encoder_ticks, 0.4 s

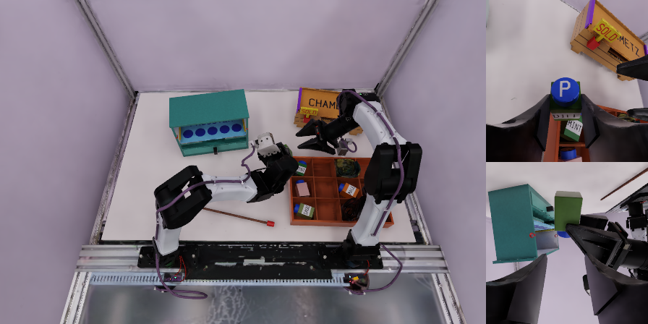R joints 2 111 95 -76 -42 94, 355 -149 185, -6 66 -75, -100 1 9, 51. L joints -62 110 66 19 -53 -54, 339 -84 141, 96 -11 -26, 5 -85 53, 38. Camera -159 29 954, 49 3 -87, 1 -100 -2
2071,3307,3126,1178,1575,3123,51,1338,3304,2802,2265,1446,1438,38

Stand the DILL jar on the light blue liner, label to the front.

2042,3315,3147,1133,1636,2971,52,1378,3183,2674,2330,1415,1541,0
